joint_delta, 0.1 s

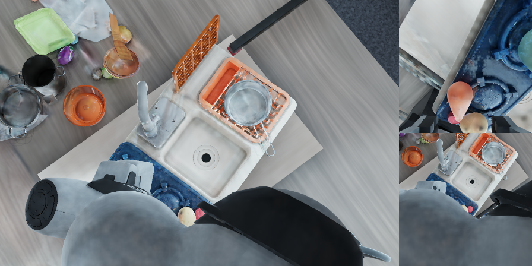R joints 26 -5 -4 -174 -16 144 39, 192 63 174, -31 -30 -90, 69 -73 0, 49. Camera 130 -9 1122, 14 -11 -98, -60 -80 0

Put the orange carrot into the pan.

R505533502512516514515501
